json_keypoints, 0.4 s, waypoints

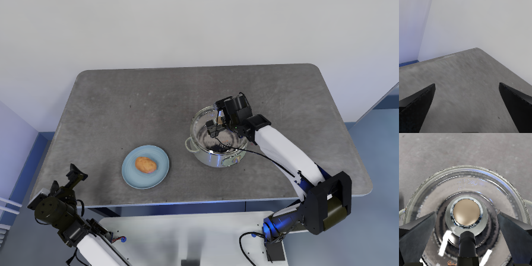R 370 -139 190, 59 26 -77, 40 -92 -1, 84. L 198 423 153, 88 42 -22, 48 -75 46, 88. Camera -91 -46 867, 52 -1 -85, -4 -100 -1
{"right": {"points": [299.3, -170.3, 282.3, 349.0, -91.7, 190.5, 390.1, -187.0, 189.8]}, "left": {"points": [92.3, 372.3, 180.2, 223.5, 382.0, 178.0, 172.1, 463.4, 128.5]}}

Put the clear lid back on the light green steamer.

{"right": {"points": [258.4, -188.1, 346.0, 308.5, -109.0, 254.6, 349.7, -204.8, 253.8]}, "left": {"points": [92.3, 372.5, 180.1, 223.5, 382.1, 177.8, 172.1, 463.4, 128.3]}}
